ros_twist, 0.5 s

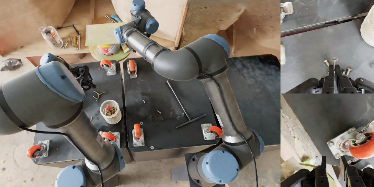R 756 -16 127, -12 9 -99, -87 47 15, 25. L 506 253 131, -2 -47 -88, -98 19 -8, 5. Camera -16 11 1074, 43 -3 -90, -10 -100 -2

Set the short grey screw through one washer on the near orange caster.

right_twist: {linear: {x: 0.000, y: 0.000, z: 0.000}, angular: {x: 0.00, y: 0.00, z: 0.00}}
right_gripper: {position: 0.024}
left_twist: {linear: {x: -0.072, y: -0.163, z: 0.005}, angular: {x: -0.32, y: 0.19, z: 0.38}}
left_gripper: {position: 0.000}
